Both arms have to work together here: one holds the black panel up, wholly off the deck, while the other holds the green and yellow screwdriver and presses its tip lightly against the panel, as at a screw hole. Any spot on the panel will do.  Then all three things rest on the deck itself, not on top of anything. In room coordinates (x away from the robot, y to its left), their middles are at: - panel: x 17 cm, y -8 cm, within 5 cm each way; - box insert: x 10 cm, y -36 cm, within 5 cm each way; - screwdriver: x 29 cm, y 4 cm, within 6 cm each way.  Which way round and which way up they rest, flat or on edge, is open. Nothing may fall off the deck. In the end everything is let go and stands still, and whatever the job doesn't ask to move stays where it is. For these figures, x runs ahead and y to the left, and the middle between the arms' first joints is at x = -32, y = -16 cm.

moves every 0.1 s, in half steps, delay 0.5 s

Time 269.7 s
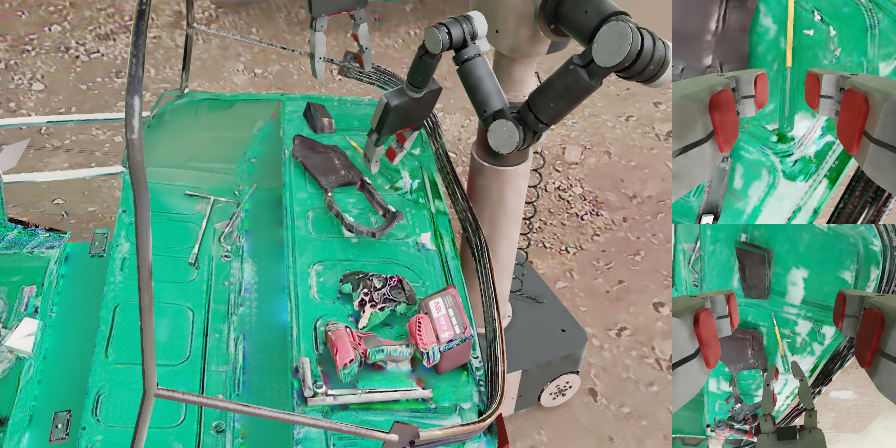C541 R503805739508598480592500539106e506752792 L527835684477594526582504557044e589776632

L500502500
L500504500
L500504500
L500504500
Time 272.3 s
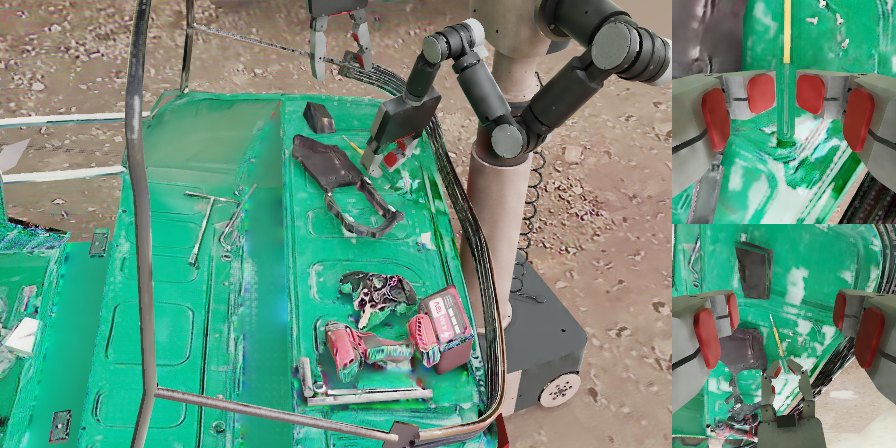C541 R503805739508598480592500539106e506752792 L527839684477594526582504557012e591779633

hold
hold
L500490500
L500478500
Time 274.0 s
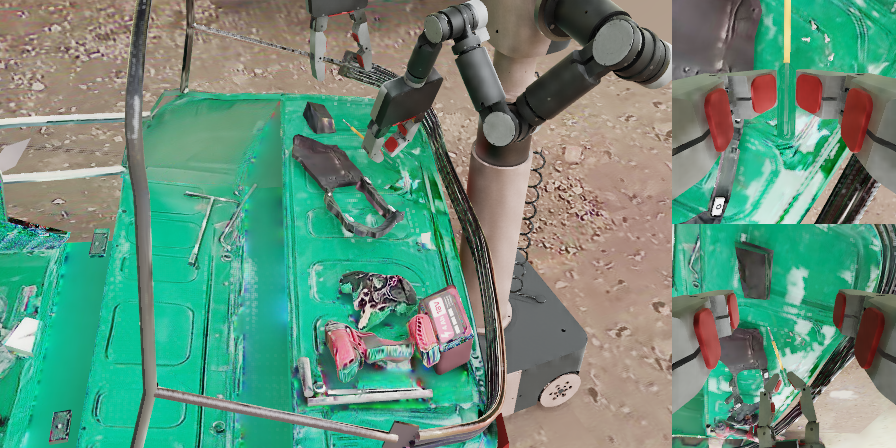C541 R503805739508598480592500539106e506752792 L527828684477594526582504557012e586772634

L473458450495510507500
L462456432494512508500e482456445
L456460419492514508500e487452434
L453474406492514508500
L449488400493514510500
L448500398493514510500
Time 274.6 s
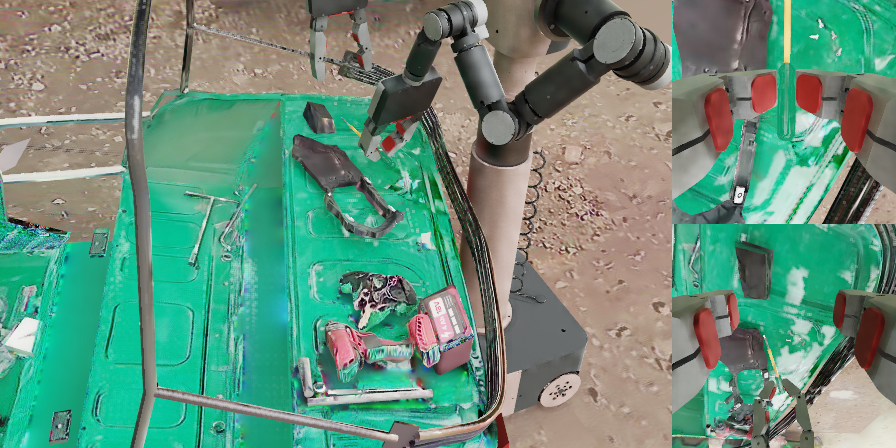C541 R503805739508598480592500539106e506752792 L524823679476594525585508553012e585769631

L447508393492514508500
L447508393492512508500
L447508393492512508500
L450510397494514508500
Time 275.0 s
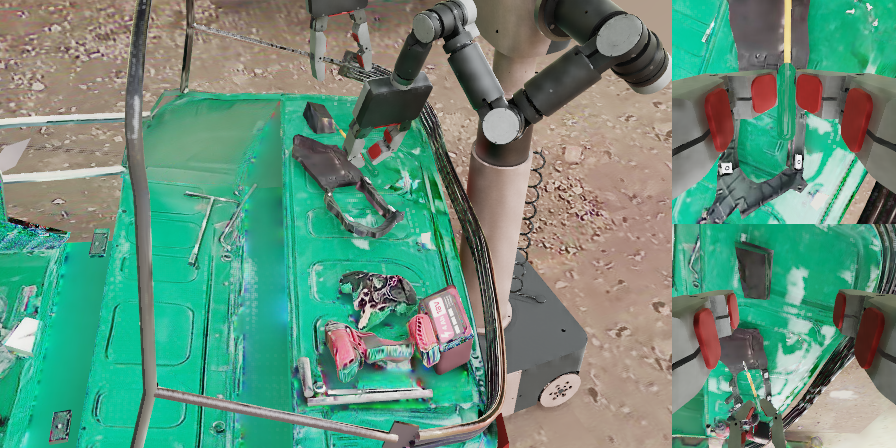C541 R503805739508598480592500539106e506752792 L513816658472593523590517540012e583760617

L450512398494512508500
L457526412496508505500
L466536427497506503500
L476548444
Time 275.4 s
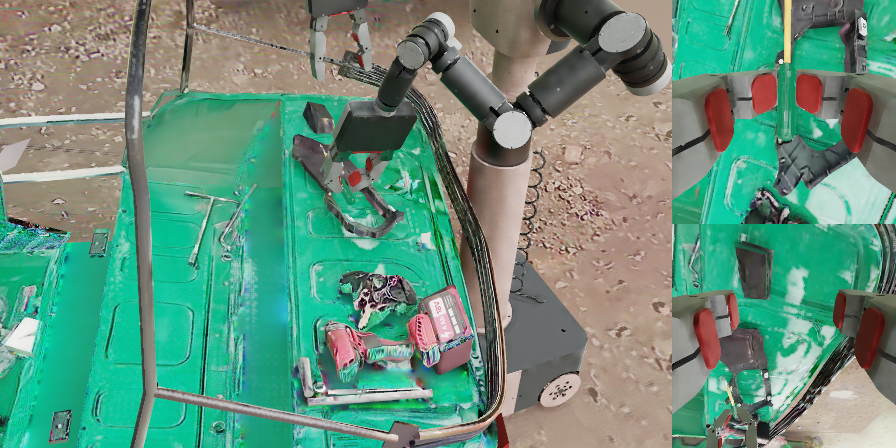C541 R503805739508598480592500539106e506752792 L503818638469593522592524529012e584755608

L482554460
L490546476
L495536485
L498522495
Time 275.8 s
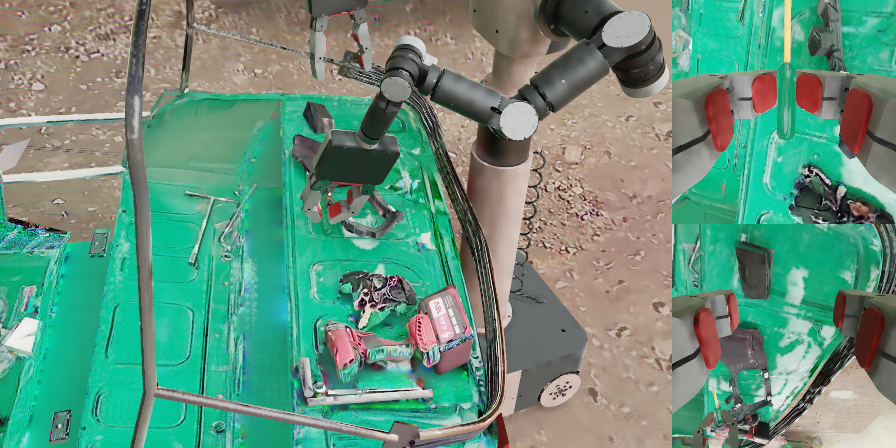C541 R503805739508598480592500539106e506752792 L493823618466592521593530520012e584747604

L503512497
L500498500500500500510
L500490500500500500510
L500484500500500500523
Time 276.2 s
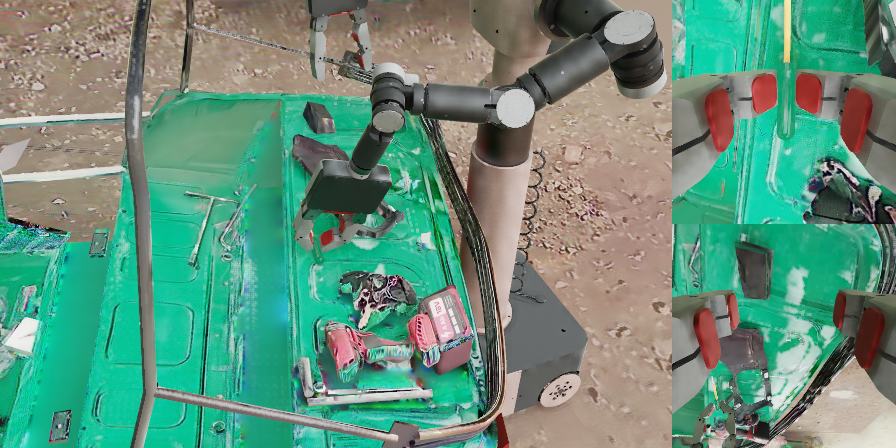C541 R503805739508598480592500539106e506752792 L489834610466592521593531519012e582741606

L500480500500500500520
L498482499499500502510
L498486499
L497492501e497492501
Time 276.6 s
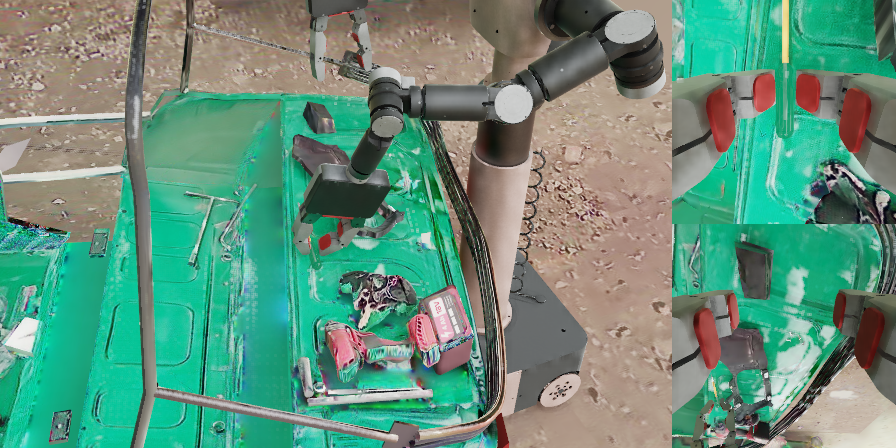C541 R503805739508598480592500539106e506752792 L489834610466592521593531519021e582740606

Le496490505
Le495490507
Le496488505
Le496488505
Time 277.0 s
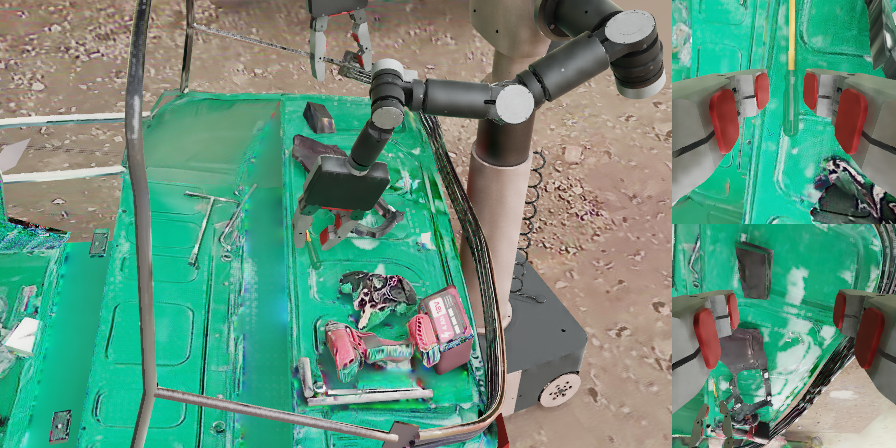C541 R503805739508598480592500539106e506752792 L488830610465591521593532519044e582740606

Le495490507
Le495490507
L503494499e500494500
L507486499e503498493
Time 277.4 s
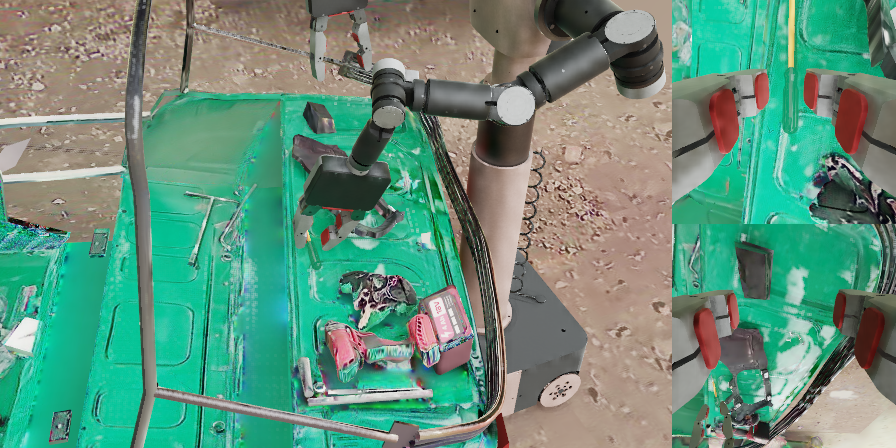C541 R503805739508598480592500539106e506752792 L489829610465591521593531519044e582740605

L518472488e512506481
L526460480e516508477
L539450469500500500532
L549440462500500500532
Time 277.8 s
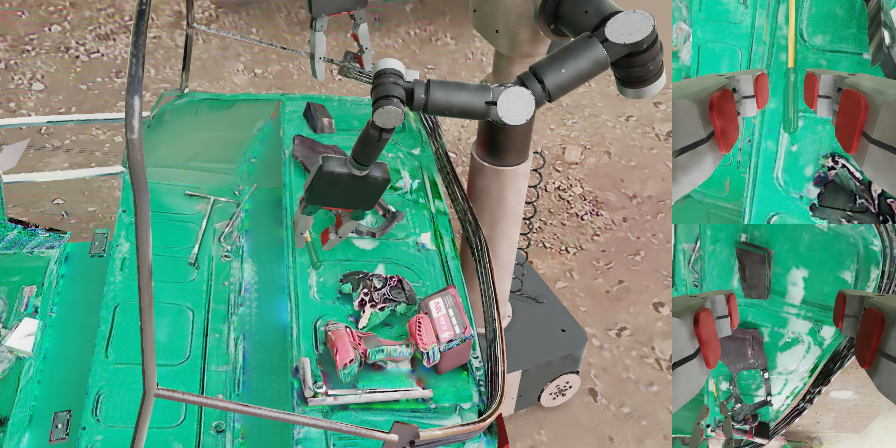C541 R503805739508598480592500539106e506752792 L489829610465591521593532519044e583741605

L544444458500500500540
L540454461500500500531
L530468471500500500511
L517480481
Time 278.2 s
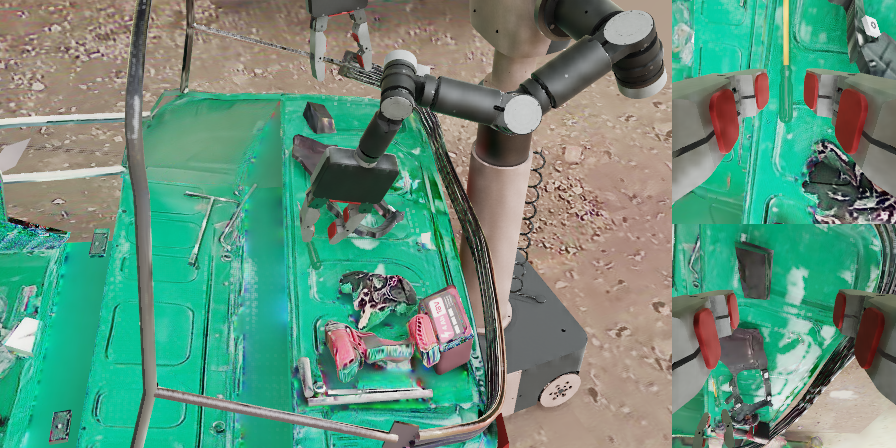C541 R503805739508598480592500539106e506752792 L495820606465591521593531519064e586742599

L507492490
L500498496
hold
hold
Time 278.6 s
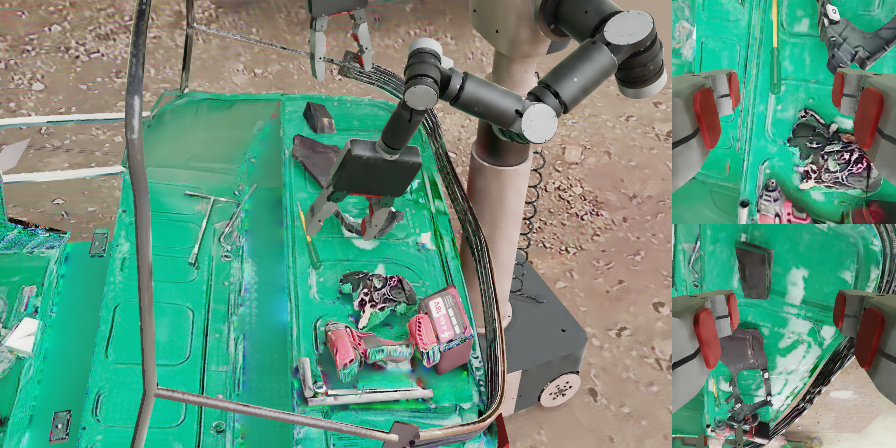C541 R503805739508598480592500539106e506752792 L503812600466592521593531519105e591742593

hold
hold
hold
hold
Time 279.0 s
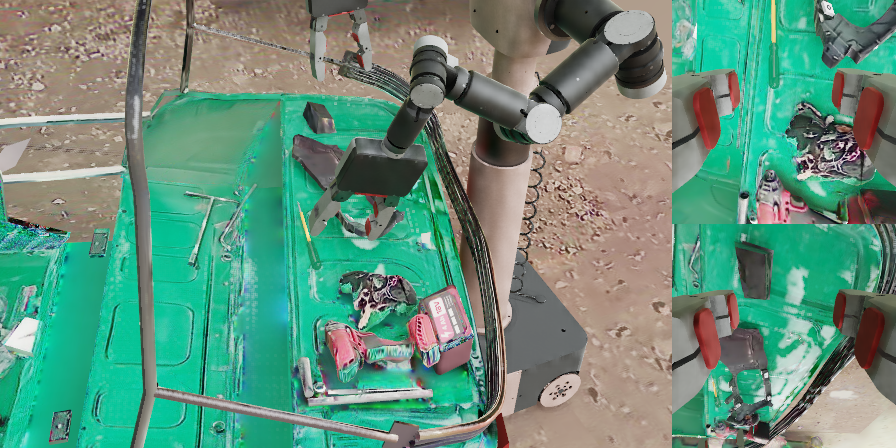C541 R503805739508598480592500539106e506752792 L505810598466592521593531519105e592741592

hold
hold
hold
hold
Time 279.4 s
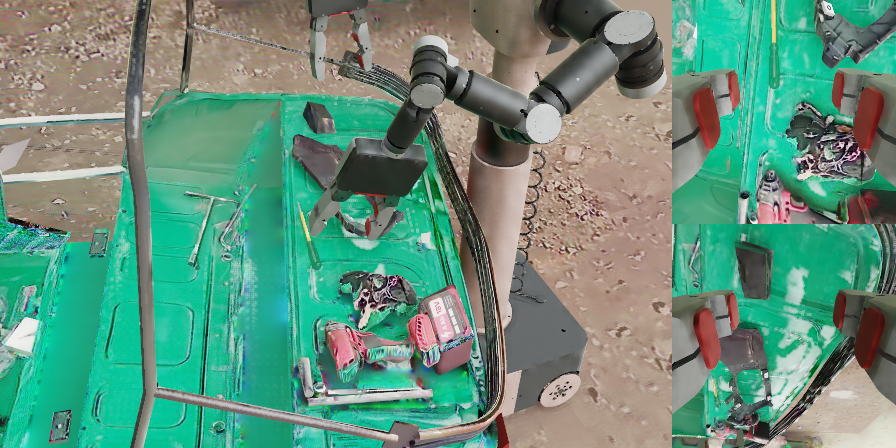C541 R503805739508598480592500539106e506752792 L505810598466592521593531519105e592741592

hold
hold
hold
hold
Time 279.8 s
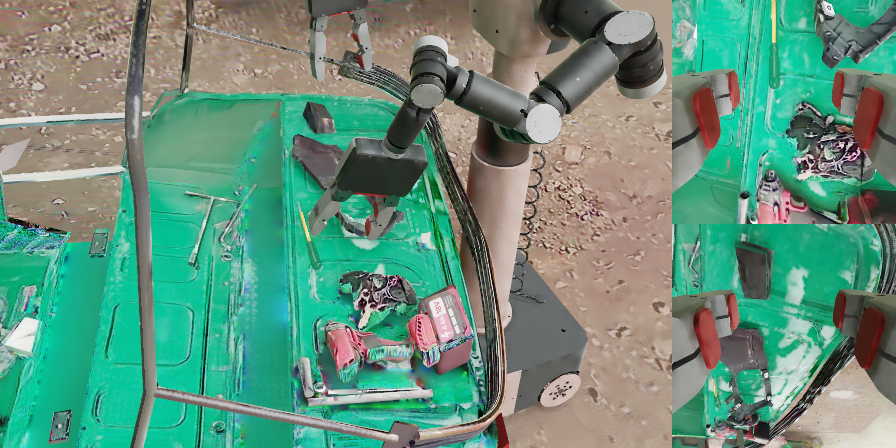C541 R503805739508598480592500539106e506752792 L505810598466592521593531519105e592741592

done
